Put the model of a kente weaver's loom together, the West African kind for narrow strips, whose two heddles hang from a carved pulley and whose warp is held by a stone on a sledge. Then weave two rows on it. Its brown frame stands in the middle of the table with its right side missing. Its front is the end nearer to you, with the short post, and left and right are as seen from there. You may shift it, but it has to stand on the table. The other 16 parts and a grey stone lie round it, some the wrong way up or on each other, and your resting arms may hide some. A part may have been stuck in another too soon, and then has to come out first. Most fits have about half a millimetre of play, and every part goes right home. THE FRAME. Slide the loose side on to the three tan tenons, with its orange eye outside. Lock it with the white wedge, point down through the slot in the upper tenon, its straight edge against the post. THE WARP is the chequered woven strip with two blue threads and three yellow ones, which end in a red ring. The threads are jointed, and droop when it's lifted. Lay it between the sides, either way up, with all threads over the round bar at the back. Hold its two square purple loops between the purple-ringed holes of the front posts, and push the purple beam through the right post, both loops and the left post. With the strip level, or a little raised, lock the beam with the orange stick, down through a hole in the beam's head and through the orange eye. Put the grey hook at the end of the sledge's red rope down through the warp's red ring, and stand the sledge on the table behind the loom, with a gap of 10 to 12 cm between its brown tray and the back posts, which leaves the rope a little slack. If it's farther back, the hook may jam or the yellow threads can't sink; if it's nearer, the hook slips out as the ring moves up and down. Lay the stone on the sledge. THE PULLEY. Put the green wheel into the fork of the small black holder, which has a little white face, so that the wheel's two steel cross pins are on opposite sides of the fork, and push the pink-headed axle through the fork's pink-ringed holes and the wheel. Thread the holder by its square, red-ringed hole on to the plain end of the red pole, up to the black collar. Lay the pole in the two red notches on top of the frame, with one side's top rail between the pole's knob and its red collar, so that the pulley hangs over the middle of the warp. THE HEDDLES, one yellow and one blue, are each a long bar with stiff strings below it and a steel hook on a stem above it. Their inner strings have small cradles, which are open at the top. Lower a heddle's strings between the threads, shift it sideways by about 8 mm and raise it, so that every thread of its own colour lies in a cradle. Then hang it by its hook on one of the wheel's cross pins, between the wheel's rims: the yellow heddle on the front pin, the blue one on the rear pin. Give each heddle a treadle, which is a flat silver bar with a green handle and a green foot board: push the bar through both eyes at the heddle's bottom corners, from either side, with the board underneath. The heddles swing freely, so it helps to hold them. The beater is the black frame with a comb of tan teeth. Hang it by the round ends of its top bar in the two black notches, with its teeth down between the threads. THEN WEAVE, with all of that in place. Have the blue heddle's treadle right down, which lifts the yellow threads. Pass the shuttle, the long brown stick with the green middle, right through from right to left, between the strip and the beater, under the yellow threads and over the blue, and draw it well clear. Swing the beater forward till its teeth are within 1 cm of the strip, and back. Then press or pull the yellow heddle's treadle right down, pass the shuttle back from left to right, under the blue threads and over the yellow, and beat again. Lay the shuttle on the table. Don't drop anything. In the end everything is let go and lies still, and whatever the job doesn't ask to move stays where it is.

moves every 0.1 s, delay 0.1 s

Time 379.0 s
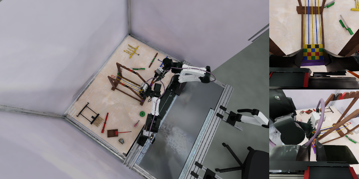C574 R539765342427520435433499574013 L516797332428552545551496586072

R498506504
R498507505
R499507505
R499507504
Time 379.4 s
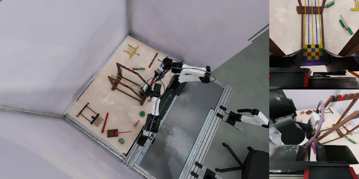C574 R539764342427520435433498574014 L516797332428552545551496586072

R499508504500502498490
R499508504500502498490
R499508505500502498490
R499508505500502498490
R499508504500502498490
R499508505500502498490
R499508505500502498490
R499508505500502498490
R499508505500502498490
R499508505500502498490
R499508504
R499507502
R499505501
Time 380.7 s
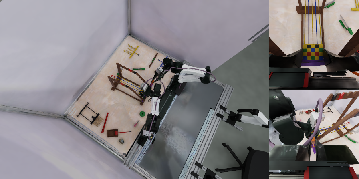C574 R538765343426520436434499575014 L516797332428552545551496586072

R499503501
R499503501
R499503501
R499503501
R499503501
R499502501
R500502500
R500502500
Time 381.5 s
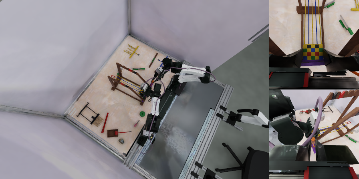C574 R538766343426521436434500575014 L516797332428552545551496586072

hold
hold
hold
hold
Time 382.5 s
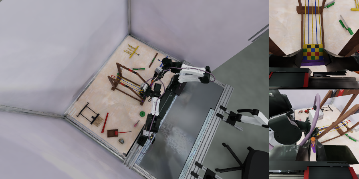C574 R538767344426521437435500576014 L516797332428552545551496586072

R500497499
R500497499
R500497500
R500497499
R500497499
R500497500
R500497500
R500497500
R500497500
R500497500
R500497500
R500497500
R500497500
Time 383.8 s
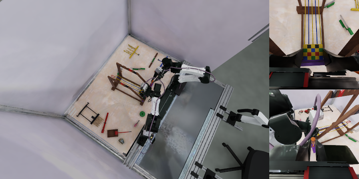C574 R538767344426521436434500576014 L516797332428552545551496586072

R500497500
R499497500
R499498500
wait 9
R501501500
R501503500
R501503500
R501503499
R501503499
R501503500
R501503500
R501503500
R501503500
R501503500
R501503500
R501503499
R501503500
R501503500
R501503500
R501503500
R501503500
R501503500
R501503500
R501503500
R501503500
R501503499
R501503499
R501503500
R501503501
R501503500
R501503500
R501505499
R501506500
R502506499
R502506500
R502506500
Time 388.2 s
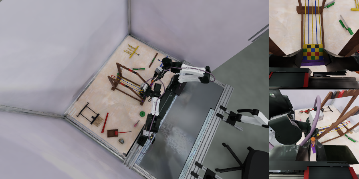C574 R538766344426521436434499575014 L516797332428552545551496586072

R501507500
R501507499
R501507499
R501507500
R501508500
R501508500
R501508499
R501508500
R501508500
R501508500
R501508500
R501508500
R501508500
R502508499
R502508499
R501506500
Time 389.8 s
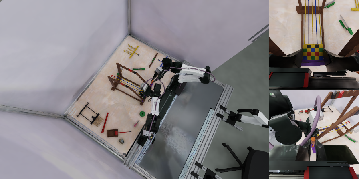C574 R538767344426521436434499575014 L516797332428552545551496586072

R501504500
R501504500
R501504500
R501504500
R501504500
R501504499
R501504499
R501504499
R501502500
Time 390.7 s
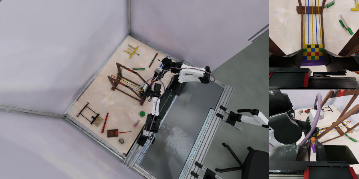C574 R538767344426521436434499575014 L516797332428552545551496586072

R501502500
R501503500
R501503500
R500503500
R500503500
R500503500
R500503500
R500503500
R500503500
R500502501
R500502501
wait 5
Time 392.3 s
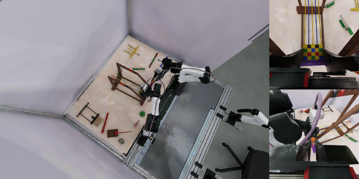C574 R538768344426521436434499575014 L516797332428552545551496586072

R500502500
R500503500
R500503500
R499502501
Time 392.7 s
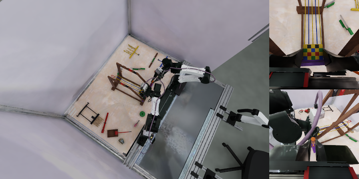C574 R538769344426521436434499575014 L516797332428552545551496586072

hold
hold
hold
R499502501
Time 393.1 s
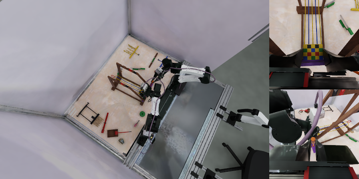C574 R538769344426521436434499575014 L516797332428552545551496586072

R500504501
R500504501
R500503500
R500503500
R500503500
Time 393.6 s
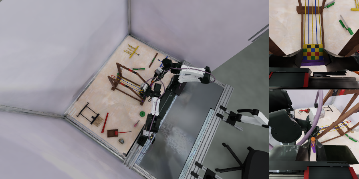C574 R538769344426520436434499575014 L516797332428552545551496586072

R499503500
R499503500
R499503500
R499503501
R499503501
R499503501
R500503500
R500502500
R500502500
R499502501
R499502501
R499502501
R500502500
R500502500
R500502500
R499502501
R499502501
R500502500
R500506500
R500509500
R500512500
R500513500
R500509500
R500509500
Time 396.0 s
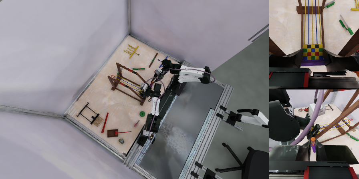C574 R538773344426521436435499576014 L516797332428553545551496586072

R500507500
R500504500
hold
hold
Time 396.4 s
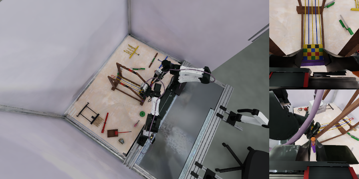C574 R538775344426521436435499576014 L516797332428553545551496586072

hold
R500504499
R500507499
R501509499
R501508499
R501508499
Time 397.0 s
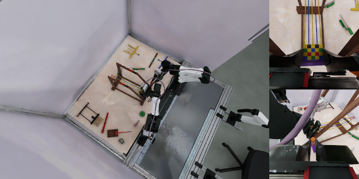C574 R538777344426521436435500576014 L516797332428553545551496586072

R501509499
R501507499
R501504499
hold
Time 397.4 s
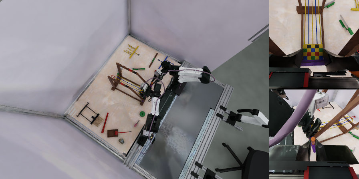C574 R538780344426521436435499576014 L516797332428553545551496586072

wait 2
R501503499
R501506499
R501509499
R501507499
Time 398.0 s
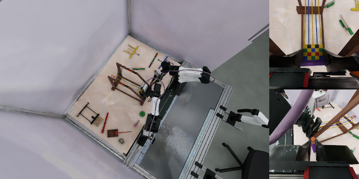C574 R538781344426521436435499576014 L516797332428553545551496586072

R501504499
hold
hold
hold
